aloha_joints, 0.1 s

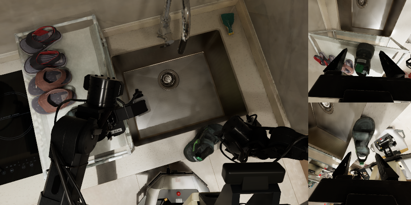R joints 58 99 -84 46 -19 98, 257 -62 335, 4 21 -98, -73 -66 -17, 65. L joints -18 85 -118 77 9 62, 363 283 472, 30 -7 -95, -92 -28 -27, 87. Camera 295 194 1054, 14 -3 -99, -2 -100 3
[-0.310, 1.491, -2.065, 1.337, 0.161, 1.083, 0.92, 1.011, 1.724, -1.460, 0.797, -0.334, 1.709, 0.69]

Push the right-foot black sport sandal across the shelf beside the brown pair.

[-0.385, 1.515, -2.078, 1.343, 0.223, 1.041, 0.93, 1.049, 1.795, -1.573, 0.908, -0.353, 1.758, 0.70]
